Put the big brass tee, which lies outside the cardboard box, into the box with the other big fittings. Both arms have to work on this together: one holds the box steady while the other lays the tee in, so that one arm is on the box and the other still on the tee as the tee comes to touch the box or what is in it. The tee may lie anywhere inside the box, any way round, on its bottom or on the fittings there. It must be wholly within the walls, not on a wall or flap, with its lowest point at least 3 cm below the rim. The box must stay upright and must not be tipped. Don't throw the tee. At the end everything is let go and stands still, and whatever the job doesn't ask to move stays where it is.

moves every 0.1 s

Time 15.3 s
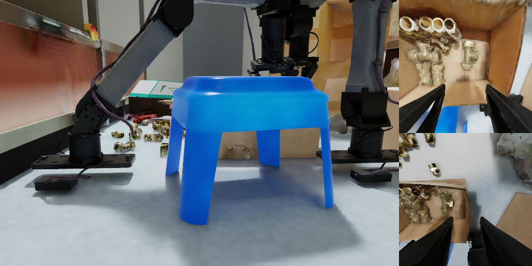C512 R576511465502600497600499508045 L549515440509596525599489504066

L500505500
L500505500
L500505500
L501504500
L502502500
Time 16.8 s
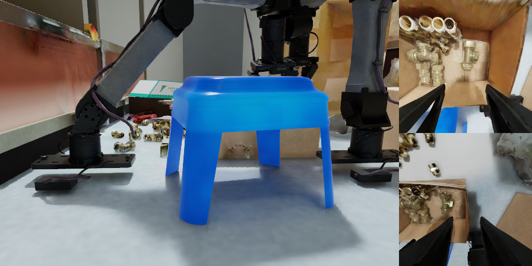C512 R576511465502600497600499508045 L549516440509596525599489504066

hold
hold
hold
hold
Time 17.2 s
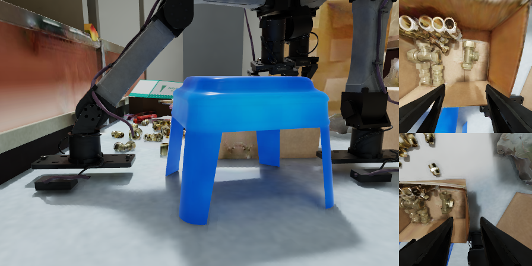C512 R576511465502600497600499508045 L549516440509597525599490504066

hold
hold
hold
hold
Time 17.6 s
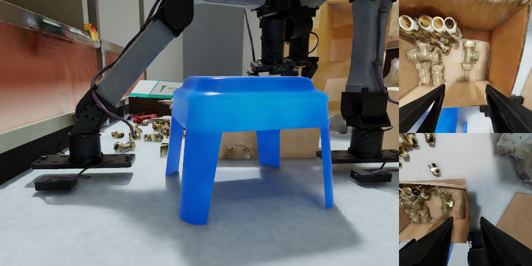C512 R576511465502600497600499508045 L549516440509597524599490504066

done
